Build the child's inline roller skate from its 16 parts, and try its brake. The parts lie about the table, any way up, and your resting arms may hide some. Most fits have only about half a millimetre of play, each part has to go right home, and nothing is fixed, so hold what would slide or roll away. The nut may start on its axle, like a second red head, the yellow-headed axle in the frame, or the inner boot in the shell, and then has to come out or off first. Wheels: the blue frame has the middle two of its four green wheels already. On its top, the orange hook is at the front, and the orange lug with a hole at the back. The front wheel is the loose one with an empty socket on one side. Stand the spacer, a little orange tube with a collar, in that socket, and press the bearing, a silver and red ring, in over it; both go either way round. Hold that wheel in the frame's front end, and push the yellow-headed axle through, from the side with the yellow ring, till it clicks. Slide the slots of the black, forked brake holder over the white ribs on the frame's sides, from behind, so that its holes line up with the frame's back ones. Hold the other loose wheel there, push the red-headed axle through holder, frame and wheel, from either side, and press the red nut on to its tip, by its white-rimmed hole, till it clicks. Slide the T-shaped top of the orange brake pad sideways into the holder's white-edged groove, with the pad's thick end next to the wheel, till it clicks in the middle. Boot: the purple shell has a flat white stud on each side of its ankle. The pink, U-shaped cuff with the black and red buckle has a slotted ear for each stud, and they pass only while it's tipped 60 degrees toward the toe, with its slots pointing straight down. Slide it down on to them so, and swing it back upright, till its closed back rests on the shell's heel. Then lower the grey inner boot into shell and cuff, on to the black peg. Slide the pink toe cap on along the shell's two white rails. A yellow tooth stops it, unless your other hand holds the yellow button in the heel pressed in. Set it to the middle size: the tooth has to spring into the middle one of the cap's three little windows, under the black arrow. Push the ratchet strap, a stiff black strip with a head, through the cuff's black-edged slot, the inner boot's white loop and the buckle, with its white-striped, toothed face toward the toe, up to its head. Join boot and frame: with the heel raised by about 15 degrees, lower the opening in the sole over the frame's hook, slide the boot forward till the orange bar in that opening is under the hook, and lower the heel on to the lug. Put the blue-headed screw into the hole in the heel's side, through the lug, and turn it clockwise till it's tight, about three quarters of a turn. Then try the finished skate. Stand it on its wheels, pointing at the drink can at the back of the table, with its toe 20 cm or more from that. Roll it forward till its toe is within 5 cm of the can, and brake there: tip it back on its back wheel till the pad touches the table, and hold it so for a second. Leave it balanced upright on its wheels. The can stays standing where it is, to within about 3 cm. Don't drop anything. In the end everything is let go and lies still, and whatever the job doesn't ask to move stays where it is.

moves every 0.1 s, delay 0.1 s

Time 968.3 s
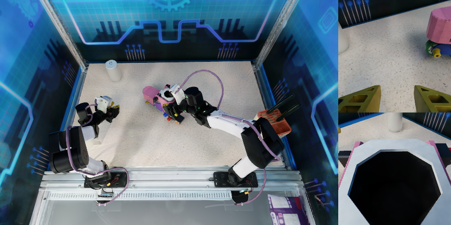C561 R498701379430545556562499578073 L430716382548535580586502448033

R501513498500503501490
R501514498500503501490
R502515498499503500490
R501513498
R500507500
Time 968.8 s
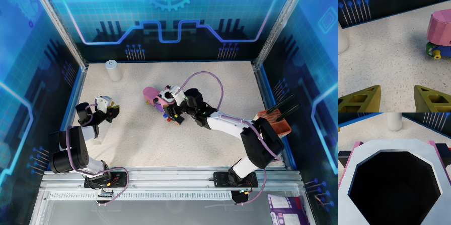C561 R498703378431545556563499578073 L430716382548535580586502448033

R499502503
R500503502
R500502502
R499502502
R499502502
